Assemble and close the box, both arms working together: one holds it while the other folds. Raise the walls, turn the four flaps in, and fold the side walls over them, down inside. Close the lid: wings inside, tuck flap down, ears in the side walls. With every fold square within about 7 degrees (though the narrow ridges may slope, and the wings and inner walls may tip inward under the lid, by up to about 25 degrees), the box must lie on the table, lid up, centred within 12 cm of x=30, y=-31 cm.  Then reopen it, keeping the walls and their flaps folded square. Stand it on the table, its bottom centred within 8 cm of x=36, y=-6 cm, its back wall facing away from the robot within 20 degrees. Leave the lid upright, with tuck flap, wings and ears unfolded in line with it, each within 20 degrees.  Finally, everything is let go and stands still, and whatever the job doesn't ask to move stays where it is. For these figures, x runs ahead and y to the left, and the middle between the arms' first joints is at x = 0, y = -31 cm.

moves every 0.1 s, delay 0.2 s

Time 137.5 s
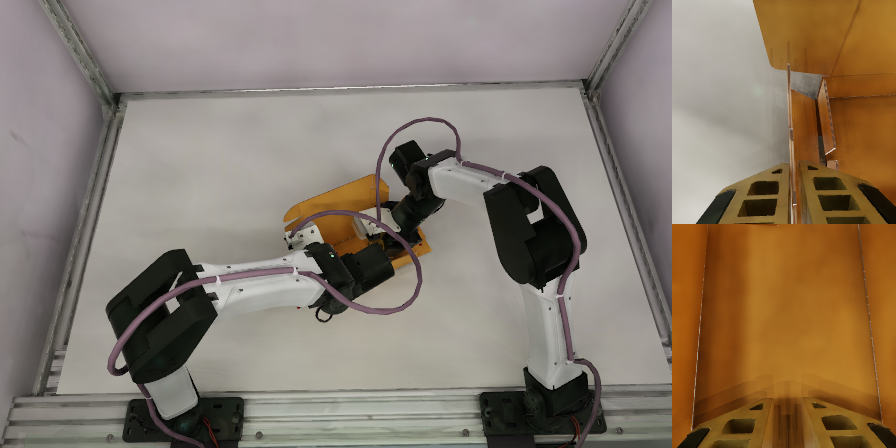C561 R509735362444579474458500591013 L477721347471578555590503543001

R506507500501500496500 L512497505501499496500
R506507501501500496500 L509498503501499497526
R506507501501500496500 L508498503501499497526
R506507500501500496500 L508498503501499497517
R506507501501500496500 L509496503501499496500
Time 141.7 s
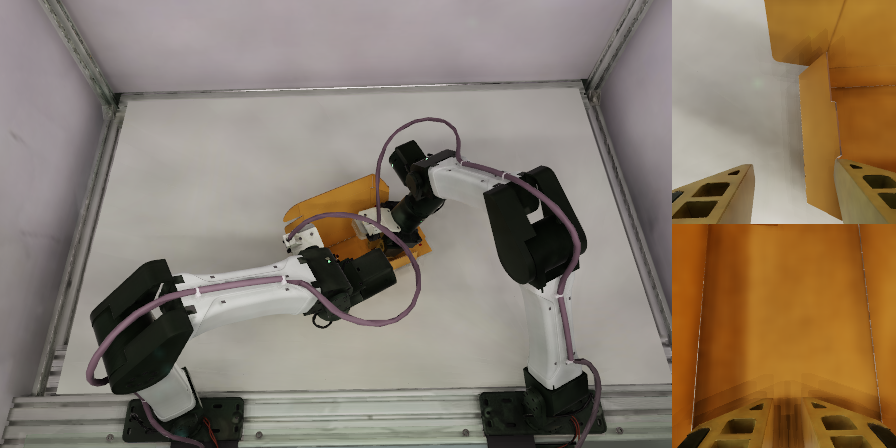C561 R509735362444579475458500591012 L479716343475578557591498542039

R506507501501500496500 L514521513
R505507501501500496500 L510520513
R505507501501500496500 L506520514
R506507501501500496500 L504521514
R506507501501500496500 L501522511
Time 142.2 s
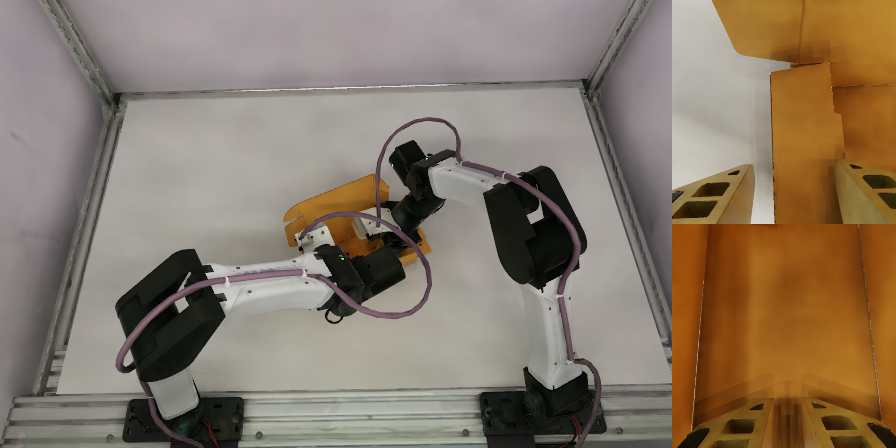C561 R509735362444579475458500591012 L483721347475578557591498542039

R506507501501500496500 L499522507
R506507501501500496500 L497523505
R505507501501500496500 L495523503498500503500
R505507501501500496500 L492524502498500504495
R506507501501500496500 L491524501498500503495
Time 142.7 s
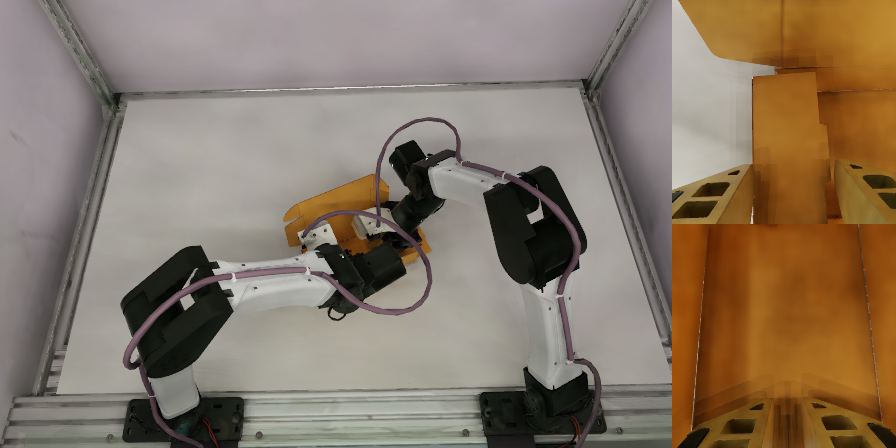C561 R509735362444579475458500591012 L484723349477578558591495542039

R506507501501500496500 L491523501498500503494
R506507501501500496500 L492520502498500503494
R505507501501500496500 L494518503498500503494
R505507501501500496500 L495518503498500502494
R506507501501500496500 L495518503498500502494
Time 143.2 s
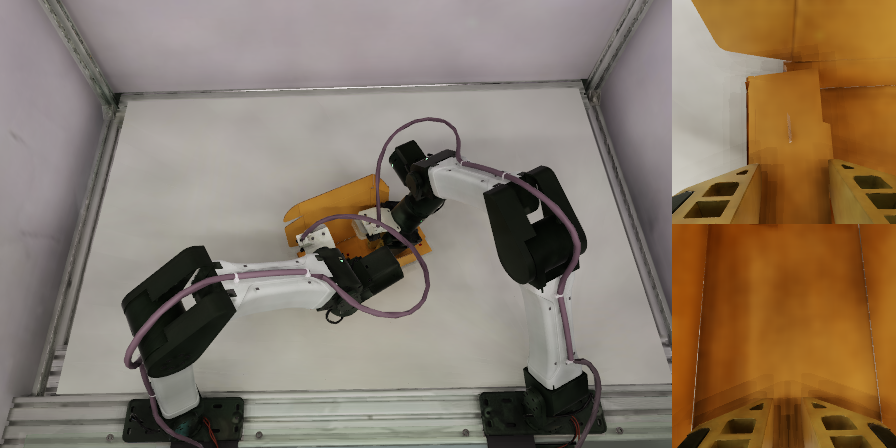C561 R509735362444579475458500591012 L483725348476578558591497542031

R506507501501500496500 L495518503498500502494
R505507501501500496500 L497516504498499501494
R505507501501500496500 L501512504499499500494
R505507501501500496500 L504508501499500499494
R506507501501500496500 L504507502499500498494
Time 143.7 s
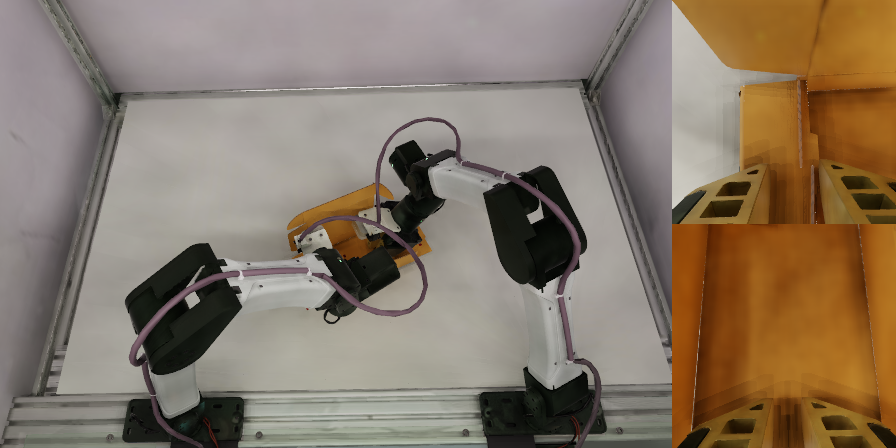C561 R509735362444579475458500591012 L480728349473578557591500542022

R506507501501500496500 L505507502499500498495
R506507501501500496500 L505507501
R505507501501500496500 L505507501
R505507501501500496500 L504507501
R506507501501500496500 L504507501
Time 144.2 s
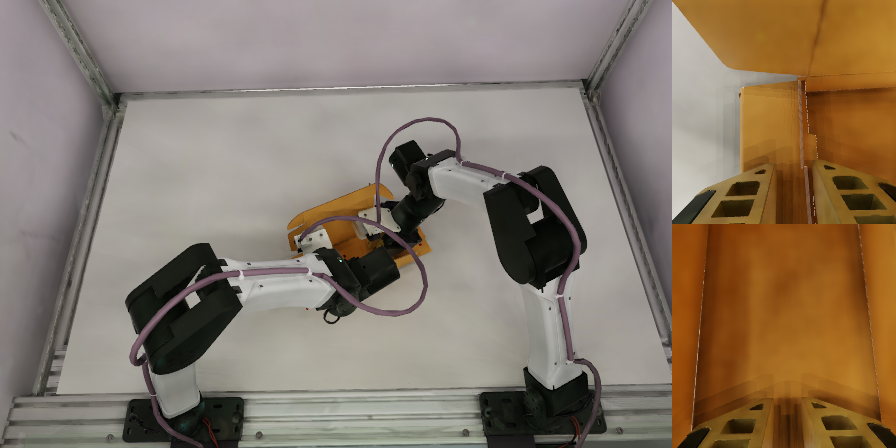C561 R509735362444579475458500591012 L480728349473578557591501542016

R506507501501500496500 L504507501
R506507501501500496500 L504507501
R506507501501500496500 L504507501
R506507501501500496500 L504507503
R505507501501500496500 L504507506
R506507501501500496500 L504507505499500498495
R506507501501500496500 L504507505499500498495
R505507501501500496500 L504507505500499498495
R505507501501500496500 L504507505500499497495
R506507501501500496500 L504507505500498497495
R506507501501500496500 L504507505499498497495
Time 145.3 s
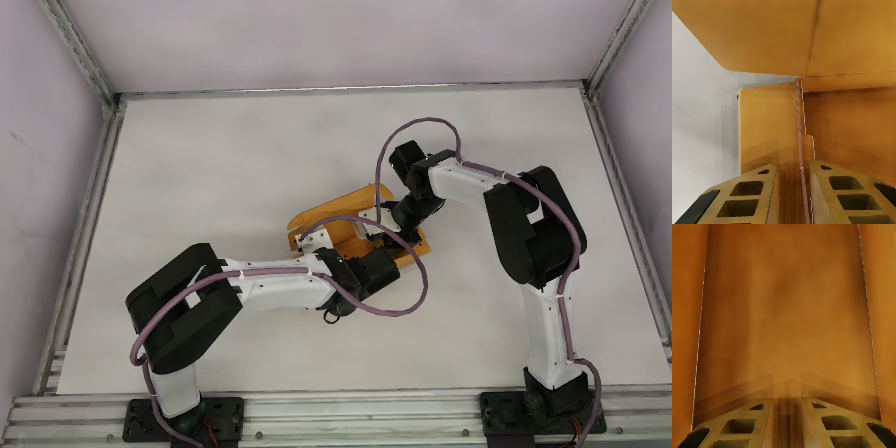C561 R509735362444579475458500591012 L480728349473578557591501540012

R506507501501500496500 L504507505499498497500
R505507501501500496500 L504507505499498497500
R505507501501500496500 L504507505499498497500
R506507501501500496500 L504507504
R506507501501500496500 L504507504499498497500
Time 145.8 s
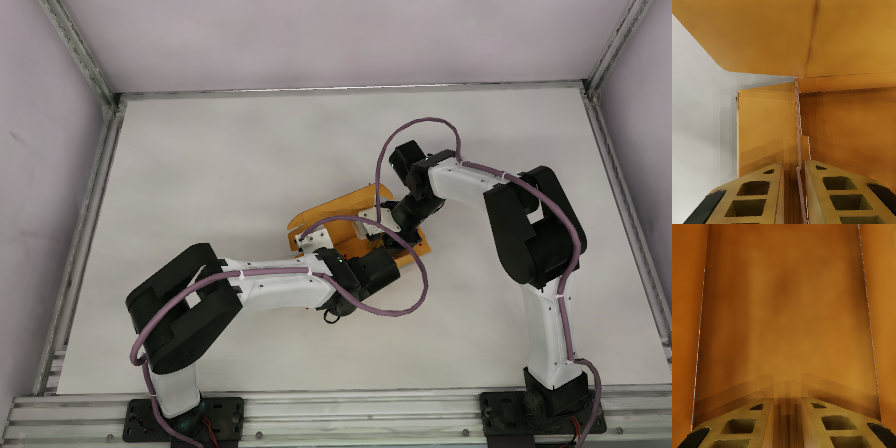C561 R509735362444579475458500591012 L481728349474578557591501540008

R506507501501500496500 L504507504499498497500
R506507501501500496500 L504507504
R505507501501500496500 L504507504
R505507501501500496500 L504507504
R506507501501500496500 L504507504
R506507501501500496500 L504507504
R506507501501500496500 L504507504
R505507501501500496500 L504507504
R505507501501500496500 L504507504
R506507501501500496500 L504507504
R506507501501500496500 L504507504
R506507501501500496500 L504507504
R505507501501500496500 L503501504499499498507
R505507501501500496500 L502495503499499498507
R505507501501500496500 L501485498499498498511
R506507501501500496500 L499474492499499499506
R506507501501500496500 L500469487500499499514
R506507501501500496500 L500465482500499499511
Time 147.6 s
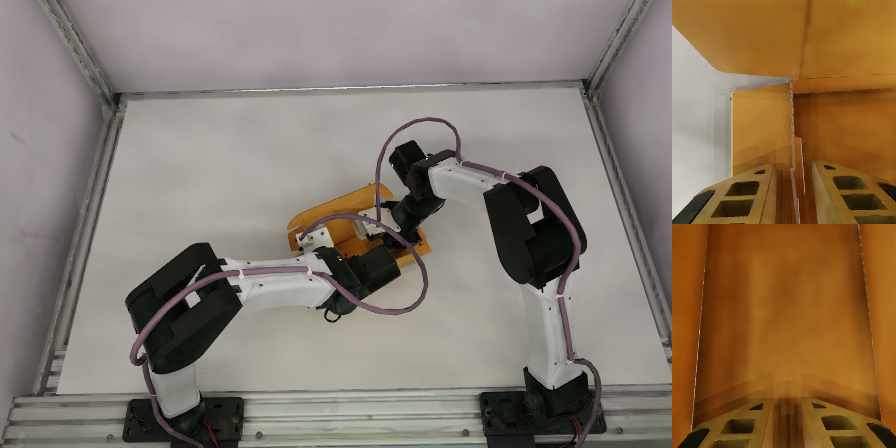C561 R509735362444579475458500591012 L481728349475578557591500541018

R505507501501500496500 L500462479501499499516
R506507501501500496500 L501461476501500499510
R506507501501500496500 L499467481501500499506
R506507501501500496500 L496473487
R506507501501500496500 L495477492
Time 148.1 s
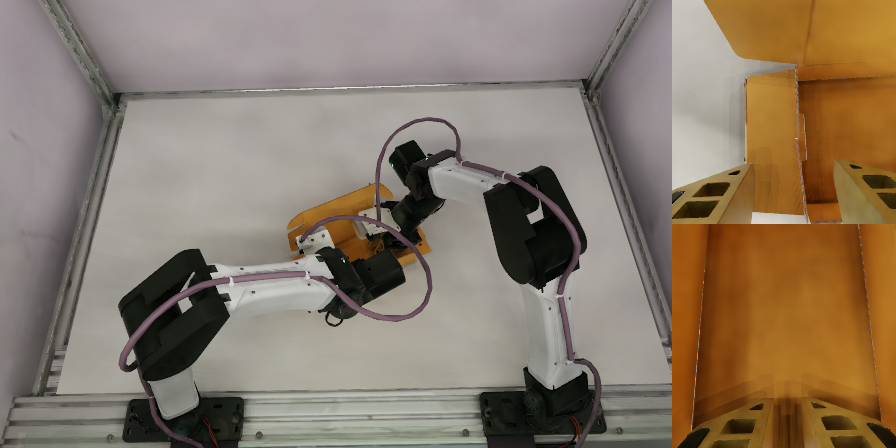C561 R509735362444579475458500591012 L482722345475579556591500541039

R505507501501500496500 L497479494
R505507501501500496500 L498479494
R506507501501500496500 L499479495
R506507501501500496500 L499481496
R506507501501500496500 L498487497
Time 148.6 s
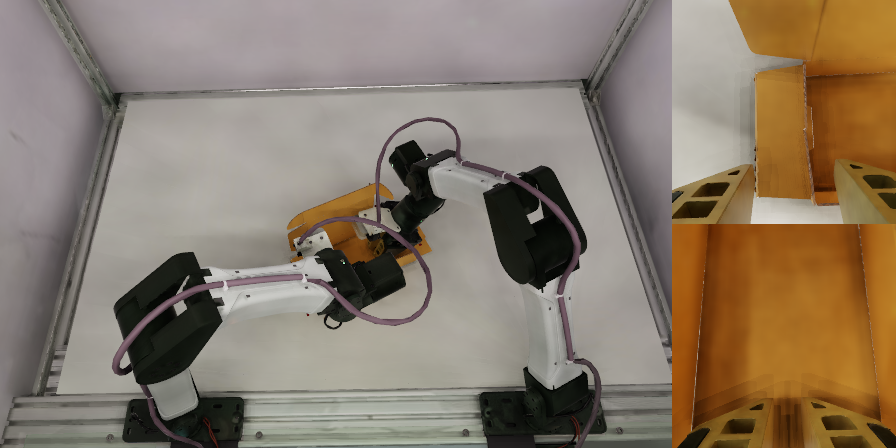C561 R509735362444579475458500591012 L482720343474579555591500542040

R505507501501500496500 L496496498
R505507501501500496500 L496500499
R506507501501500496500 L498501500
R506507501501500496500
R506507501501500496500
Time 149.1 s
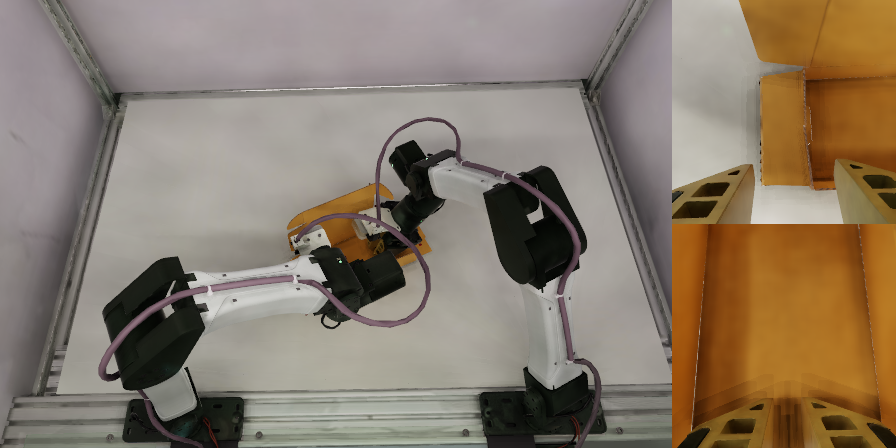C561 R509735362444579475458500591012 L481716342475579556591499542040

R505507501501500496500
R506507501501500496500 L501501499499514512505
R506507501501500496500 L501502496498528523505
R505507501501500496500 L500503494497540533508
R505507501501500496500 L498505494496546539505
R506507501501500496500 L497506495496549542508
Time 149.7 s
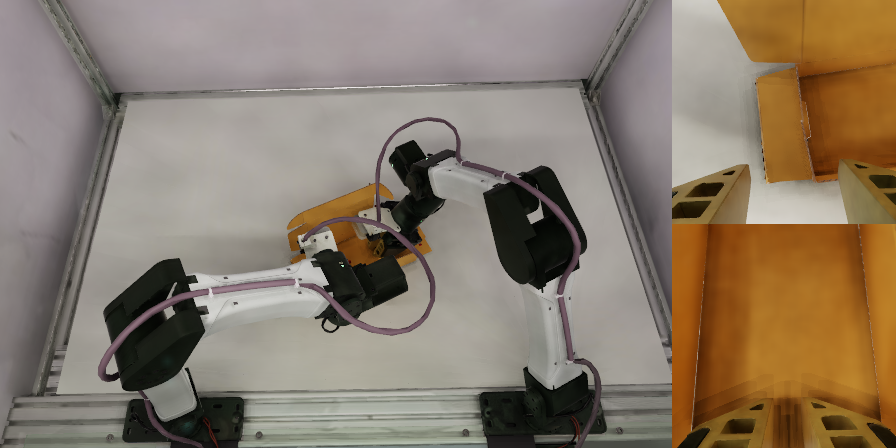C561 R509735362444579475458500591012 L482715341476578558595508529045

R506507501501500496500 L499504497496550541506
R506507501501500496500 L501502498496551540508
R506507501501500496500 L503500498496551540505
R506507501501500496500 L505499498496552539508
R505507501501500496500 L506500498497552539506
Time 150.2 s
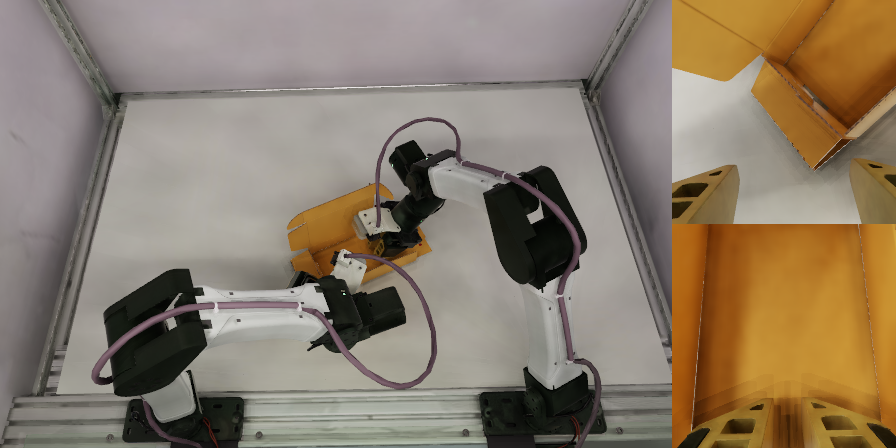C561 R509735362444579475458500591012 L481718337476572565584550477056

R506507501501500496500 L505512506498538528500
R506507501501500496500 L506523515500524517500
R506507501501500496500 L506525518501512508500
R505507501501500496500 L506523519502506503500
R506507501501500496500 L504518515502503502500
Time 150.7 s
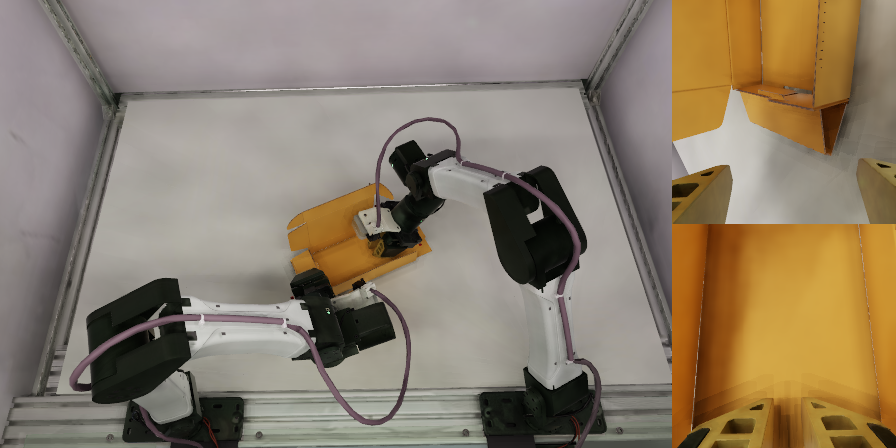C561 R509735362444579475458500591012 L482721336485569571533571438064

R505507501501500496500 L502513510
R506507501501500496500 L501510507
R506507501501500496500 L498510506
R506507501501500496500 L497510506
R506507501501500496500 L496510505
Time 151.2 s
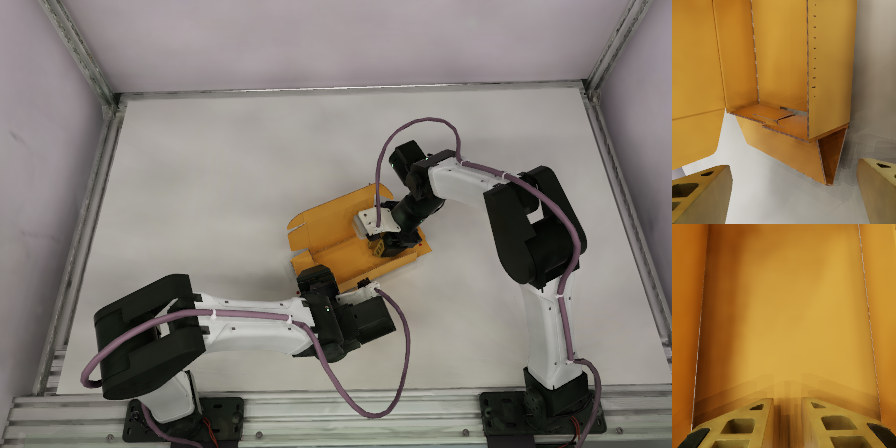C561 R509735362444579475458500591012 L484723339488568573530572438064

R505507501501500496500 L497509504
R506507501501500496500 L499505503
R506507501501500496500 L500501502
R506507501501500496500
R506507501501500496500
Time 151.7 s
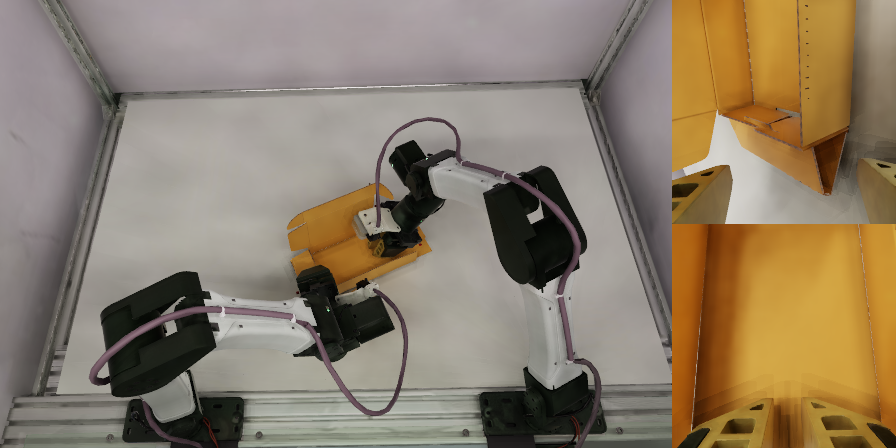C561 R509735362444579475458500591012 L483726340487567573529573438064

R505507501501500496500
R505507501501500496500
R506507501501500496500
R506507501501500496500
R505507501501500496500 L496500505
R506507501501500496500 L493501509
R506507501501500496500 L493500512
R505507501501500496500 L497497512
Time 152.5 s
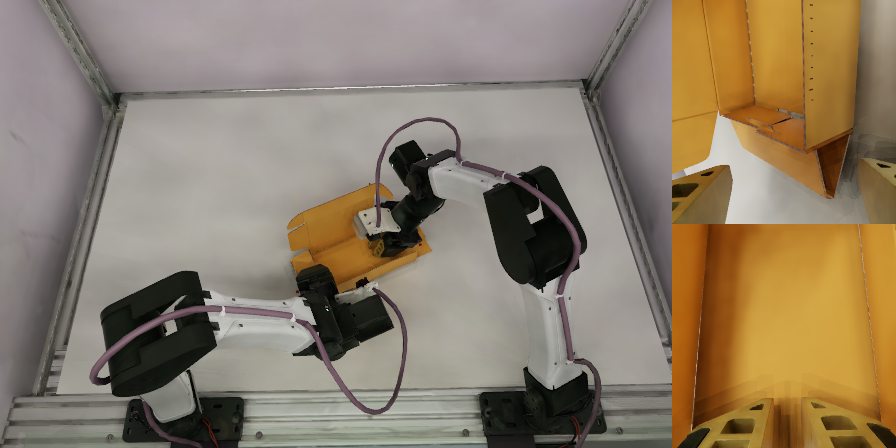C561 R509735362444579475458500591012 L482726341486567573528573438064

R506507501501500496500 L502493509500502497500
R506507501501500496500 L504491507500503496500
R506507501501500496500 L505487503500503496500
R506507501501500496500 L505484503500502495500
R506507500501500496500 L505481502500501495500
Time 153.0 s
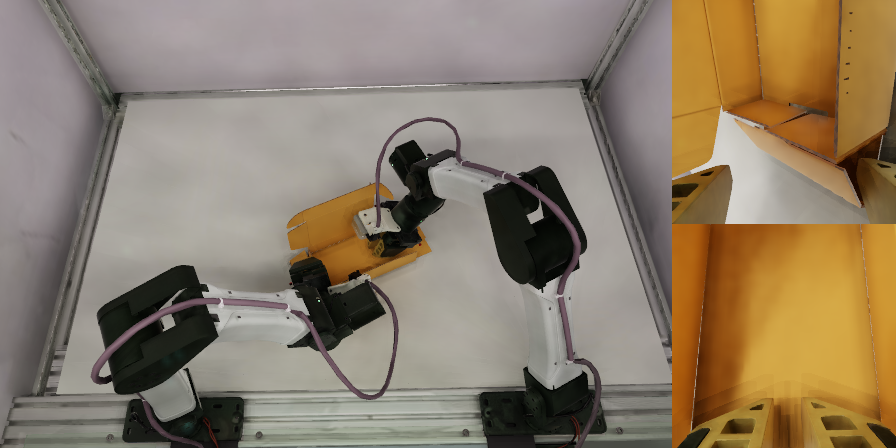C561 R509735362444579475458500591012 L479727344483566573526574438064

R506507500501500496500 L504481501499501496500
R506507500501500496500 L504483501499500496500
R506507500501500496500 L505486501499500497500
R506507500500500496500 L505487501499500497500
R506507500500500495500 L506488502499500496500
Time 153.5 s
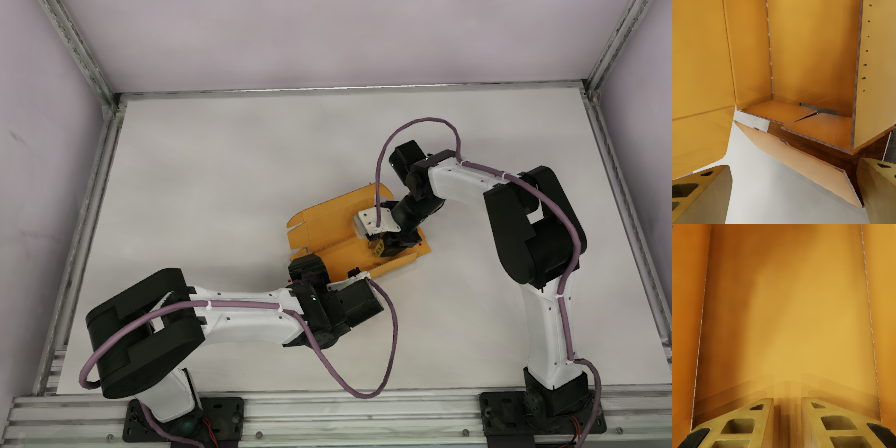C561 R509735362444579475458500591012 L479725345485566573527574439064

R506507500501500496500 L506488502499500496500
R506507500501500496500 L506488502499500496500
R506507500501500496500 L505489501500501496500
R506507500501500495500 L503493500
R506507500500500495500 L501498499
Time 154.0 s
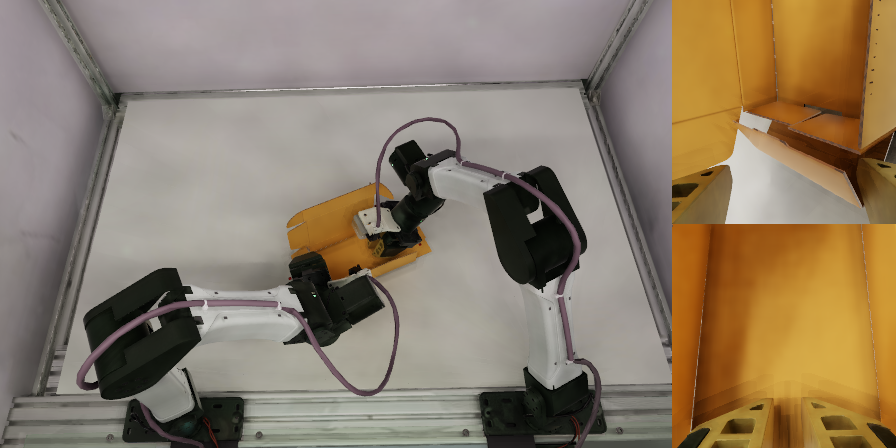C561 R509735362444579475458500591012 L480723345486567573528573438064

R506507500501500496500
R506507500501500496500 L500503499
R506507500501500496500 L500502499
R506507500500500495500 L500502499
R506507500500500495500 L500502499
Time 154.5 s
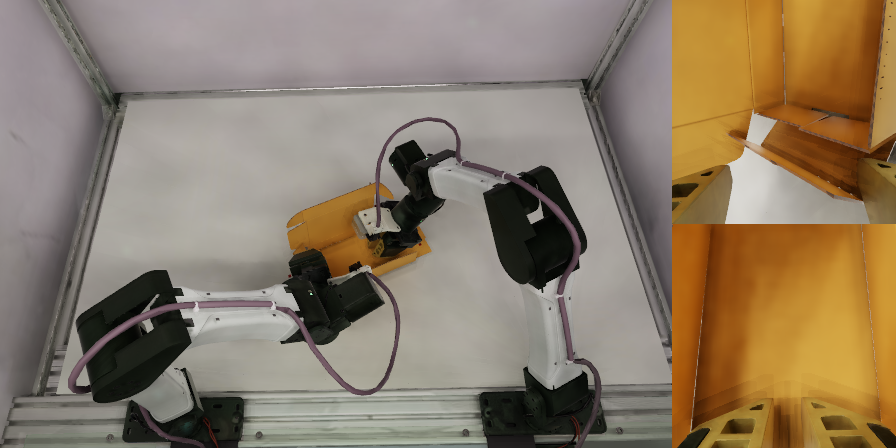C561 R509735362444579475458500591012 L480721345488567574529573438064

R506507500501500496500 L500502499
R506507500501500496500 L500502499
R506507500501500496500 L500502499
R506507500501500496500 L500502499
R506507500500500495500 L503501491
R506507500500500495500 L506501483499500501500
R506507500501500496500 L506495475
R506507500501500496500 L507488470
R506507500501500496500 L503487479500489485500
R506507500501500496500 L498488490500478470500
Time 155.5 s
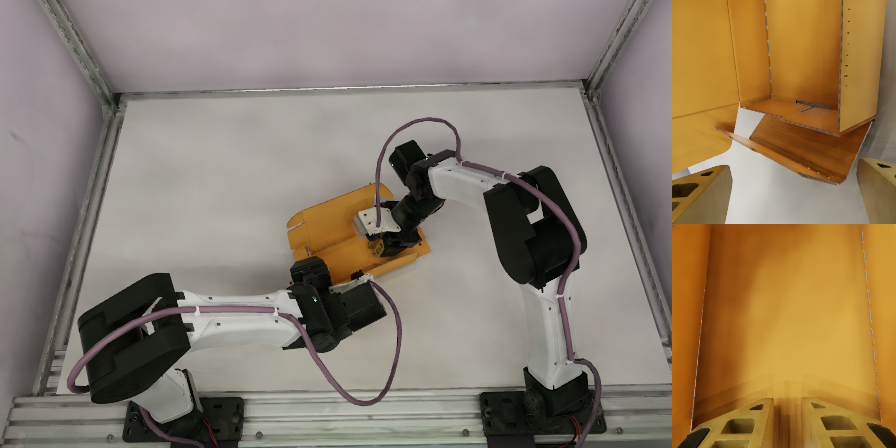C561 R509735362444579475458500591012 L481721340488568572527572436064

R506507500500500495500 L495490497500470457506
R506507500500500495500 L495495498499467451506
R506507500501500496500 L495500499498466449507
R506507500501500496500 L501500500498466446500
R506507500501500496500 L505498501499466444505
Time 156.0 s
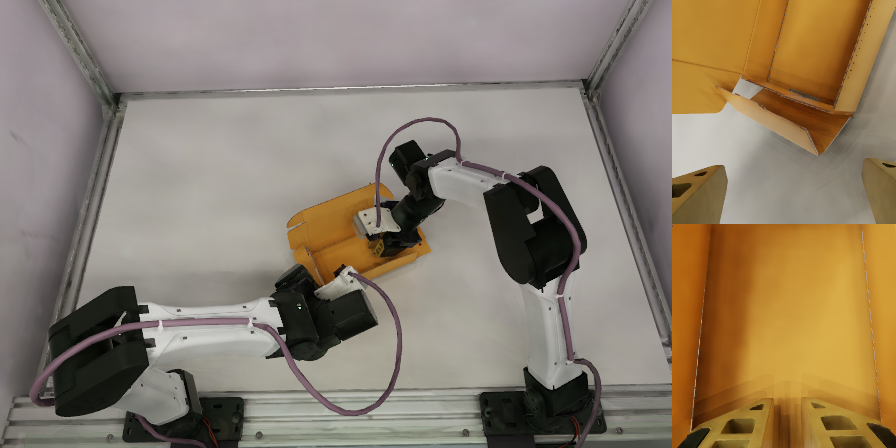C561 R509735362444579475458500591012 L479718336495572569565555447070

R506507500500500496500 L507497501499466443500
R506507500500500495500 L508495502499466442506
R506507500501500496500 L508494503499466442500
R506507500501500496500 L508492505499465441505
R506507500501500496500 L508491505499465441500
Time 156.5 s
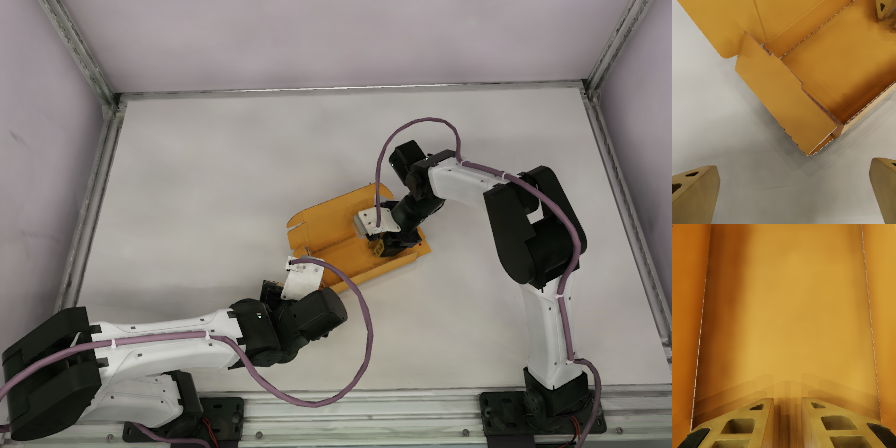C561 R509735362444579475458500591012 L476718335511571570598503482078

R506507500501500496500 L508490505500465440505
R506507500500500495500 L507489506500465440500
R506507500500500495500 L504499524501474455500
R506507500501500496500 L500507543502483470500
R506507500501500496500 L507510544503490482500
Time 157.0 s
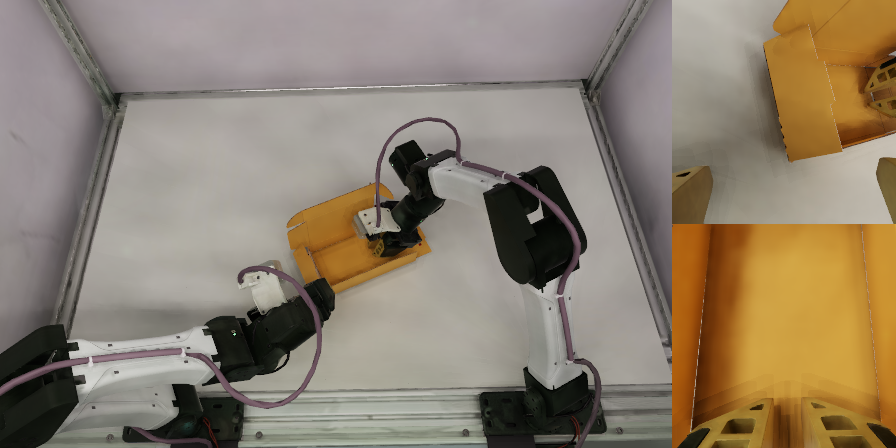C561 R509735362444579475458500591012 L475719335523562575581445521085

R506507500501500496500 L521509533504499488500
R506507500500500496500 L529497517505504489500
R506507500500500495500 L524490511506504491500
R506507500501500496500 L500500500500500500500
R506507500501500496500 L500500500
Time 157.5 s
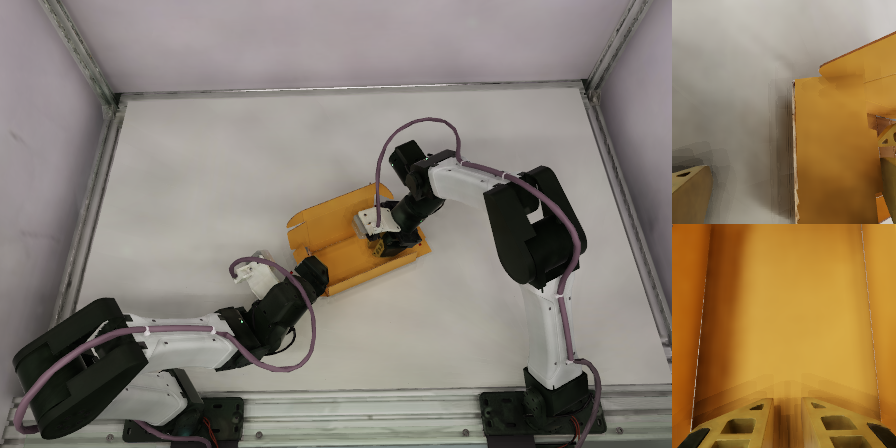C561 R509735362444579475458500591012 L473726346520560577569435533085

R506507500501500496500 L498501499
R506507500501500496500
R506507500500500495500
R506507500500500495500
R506507500501500496500 L502496501
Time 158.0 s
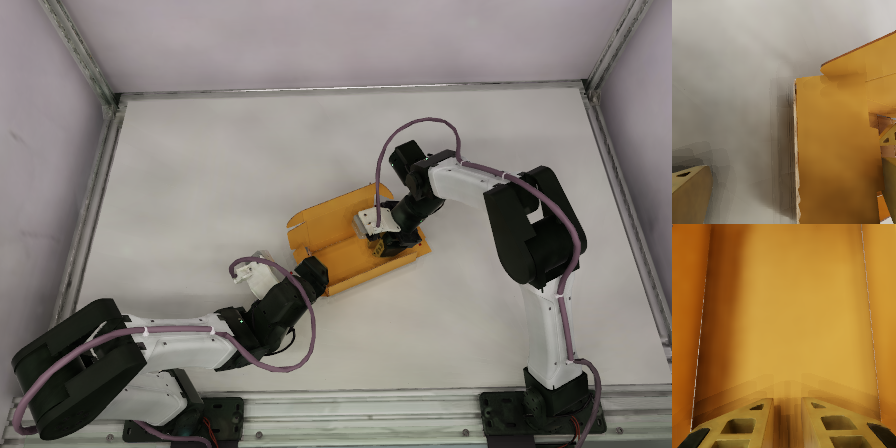C561 R509735362444579475458500591012 L473727346520561577569436533085

R506507500501500496500 L503493502
R506507500501500496500 L506489503
R506507500501500496500 L509485504
R506507500500500495500 L509486505502500497500
R506507500500500495500 L507489504502500497500
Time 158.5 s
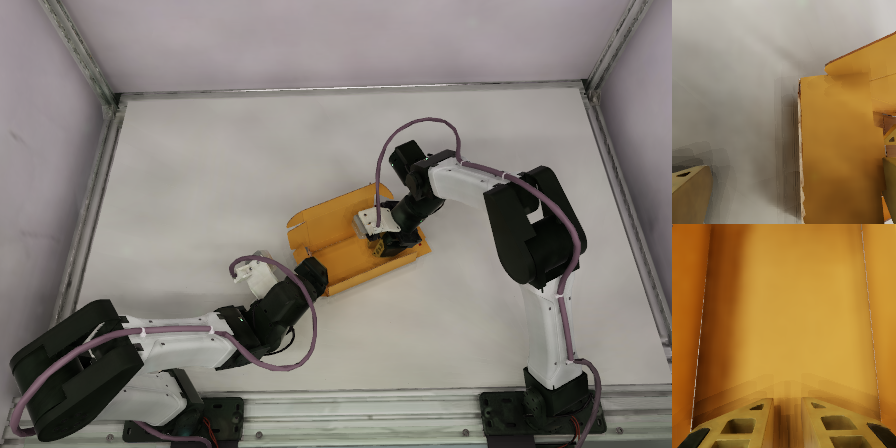C561 R509735362444579475458500591012 L473726346518562576570438534085

R506507500501500496500 L505493502
R506507500501500496500 L506493502
R506507500501500496500 L506492502502500497500
R506507500501500496500 L506492503502500497500
R506507500500500495500 L506492503502500497500
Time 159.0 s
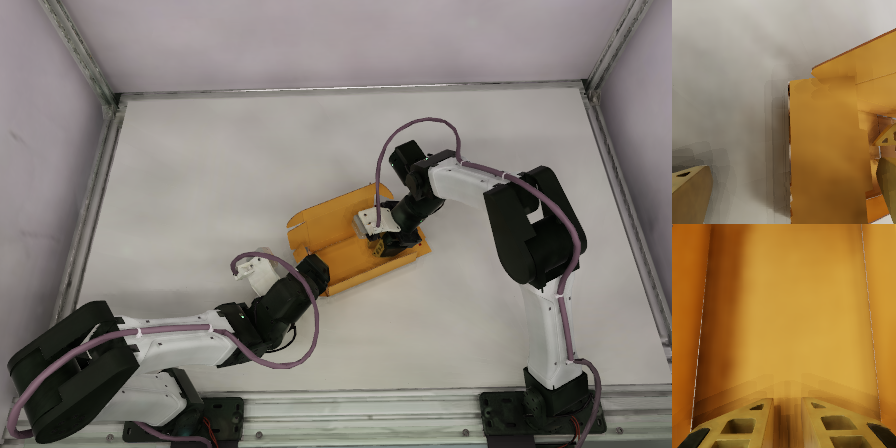C561 R509735362444579475458500591012 L473725346518563576571438534085

R506507500500500495500 L505494503502499498500
R506507500501500496500 L503496502
R506507500501500496500 L501497501
R506507500501500496500
R506507500500500496500
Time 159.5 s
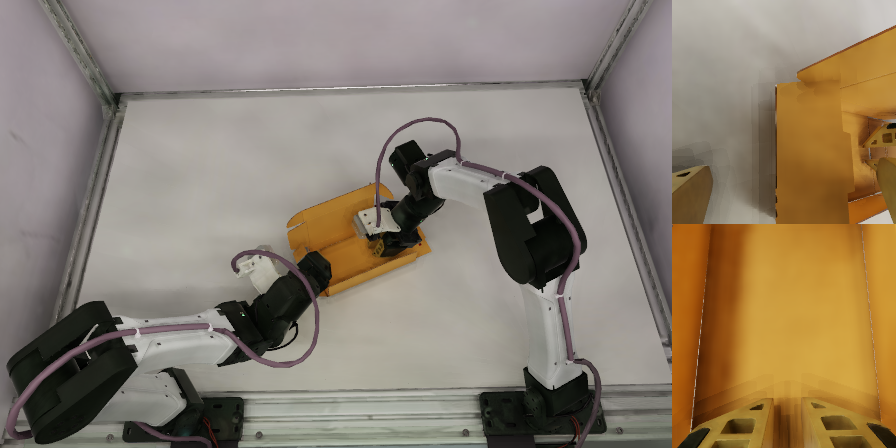C561 R509735362444579475458500591012 L475723347519561577569436534085

R506507500500500495500
R506507500501500496500 L508498503503502499500
R506507500501500496500 L515497506505503497500
R506507500501500496500 L520499508504503498500
R506507500500500495500 L520503509503503500500
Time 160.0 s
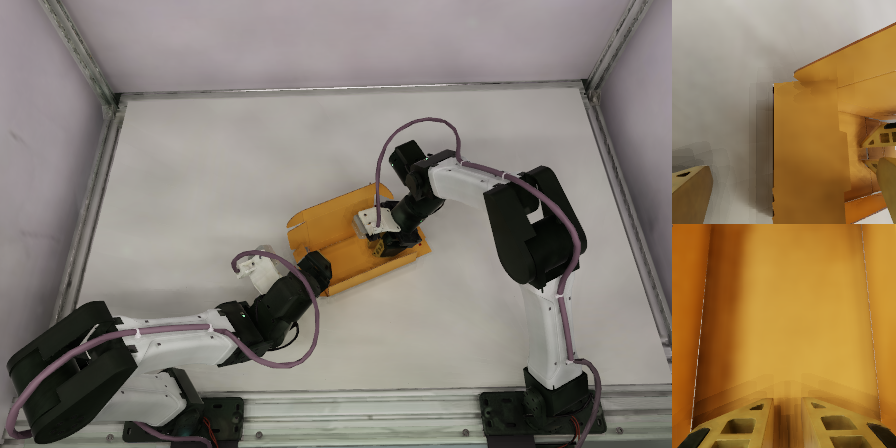C561 R509735362444579475458500591012 L475723347520560577568435533085

R506507500500500495500 L515503508502502501500
R506507500501500496500 L510503506502502500493
R506507500501500496500 L507503504502501500493
R506507500501500496500 L507503503502502500489
R506507500500500496500 L507502503502502500493
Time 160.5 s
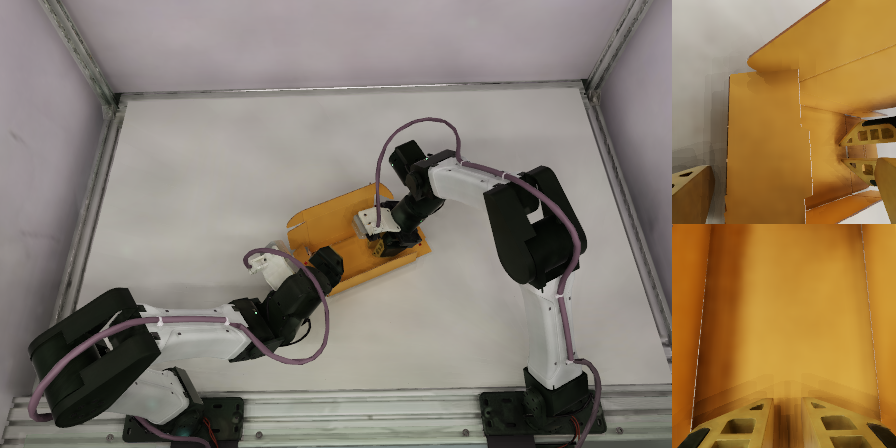C561 R509735362444579475458500591012 L481722349523557579566431530081

R506507500500500495500 L507500503502501499490
R506507500501500496500 L507500503502501499494
R506507500501500496500 L507501503501501500493
R506507500501500496500 L507503503500501500495
R506507500501500496500 L506505503500501502493
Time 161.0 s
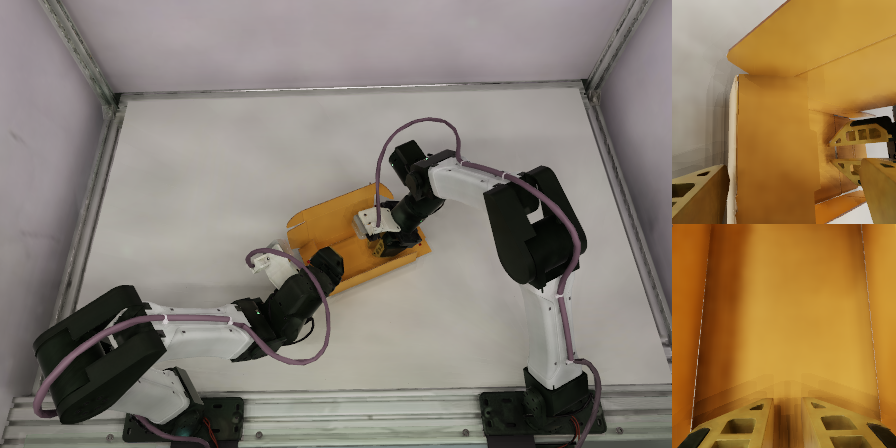C561 R509735362444579475458500591012 L483721350525555580564429528066

R506507500500500495500 L505507502499501503495
R506507500500500495500 L504507501499501503500
R506507500501500496500 L502507501499501503500
R506507500501500496500 L500508500499501503500
R506507500501500496500 L500509499499501503500
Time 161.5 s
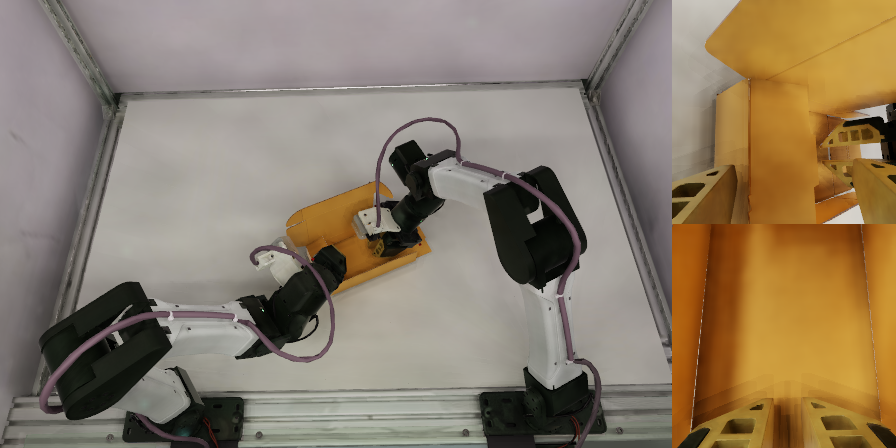C561 R509735362444579475458500591012 L485720351526554580564428528059

R506507500501500495500 L500509499499501503500
R506507500500500495500 L500507500499501503500
R506507500500500496500 L500503500
R506507500501500496500
R506507500501500496500
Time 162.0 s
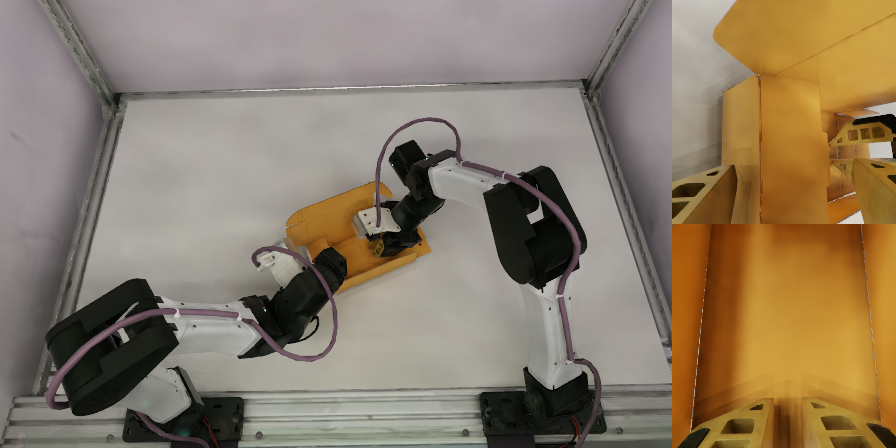C561 R509735362444579475458500591012 L485722351524556579566430529058

R506507500501500496500
R506507500501500496500
R506507500500500495500
R506507500500500495500
R506507500501500496500
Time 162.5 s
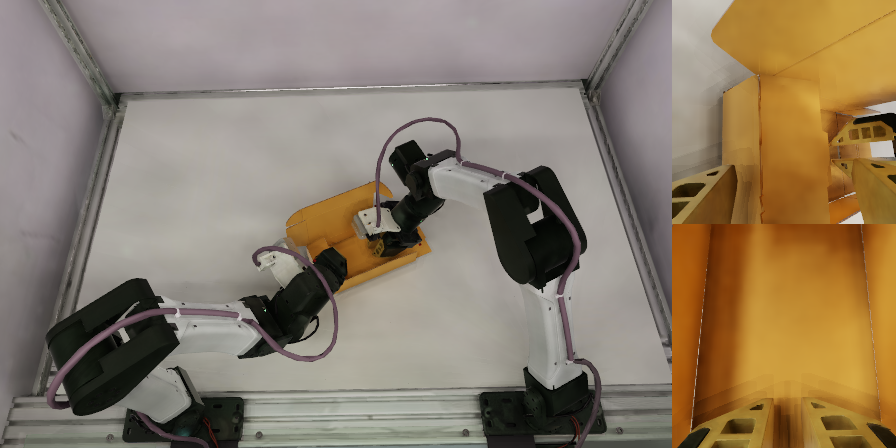C561 R509735362444579475458500591012 L485723351524556579567431528058

R506507500501500496500
R506507500501500496500 L500502500498500503492
R506507500501500496500 L500505500496500507492
R506507500500500496500 L498510499493499514487
R506507500500500495500 L497513498491499518491
R506507500501500496500 L498512498491500519492
R506507500501500496500 L499510497491500518500
R506507500500500496500 L498510496491501517494
